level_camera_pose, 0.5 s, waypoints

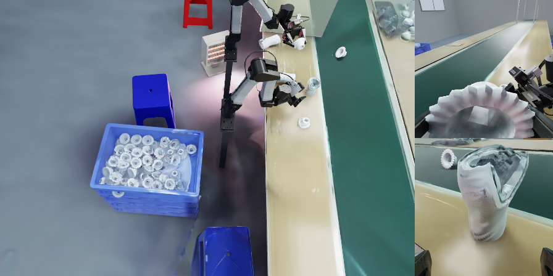R 513 1319 971, 83 23 50, 50 9 -86, 86. L 492 1152 1167, 34 0 -94, -94 -1 -34, 69. Camera 1389, 0 89 46, 100 0 0
R628830493583523550550509414086 L623788542534500406406499466069

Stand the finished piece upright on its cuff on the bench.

R649835503584522550550508414086 L623788542534500406406499466028
